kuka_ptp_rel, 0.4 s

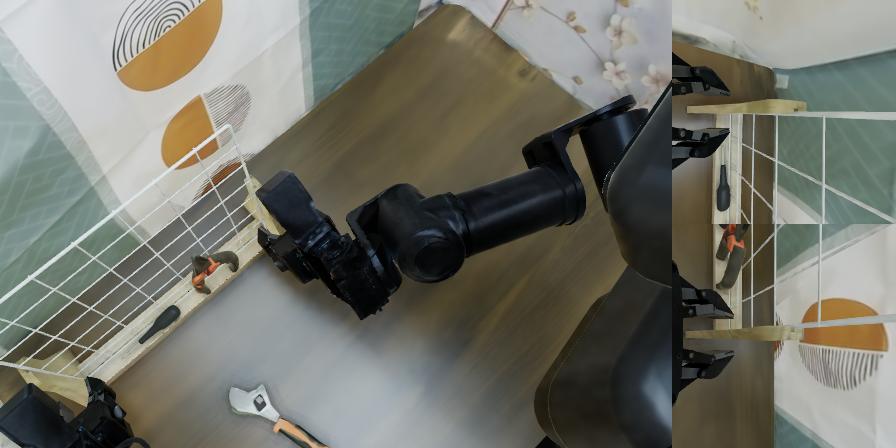R joints -14 -5 56 -91 -56 20 -76, 413 46 106, 70 -12 -70, -17 -99 0, 40. L joints -2 65 -31 -96 67 21 10, 464 393 104, 70 -12 -70, -16 -99 0, 40. Camera 178 213 944, 20 -25 -95, -78 -62 0

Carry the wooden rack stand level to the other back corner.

R: PTP_REL {A1 1.26, A2 -2.02, A3 2.34, A4 -8.45, A5 -2.40, A6 1.00, A7 -6.47}
R: GRIP(52.9)
L: PTP_REL {A1 9.28, A2 9.97, A3 3.60, A4 -8.44, A5 6.78, A6 -5.99, A7 3.00}
L: GRIP(53.4)
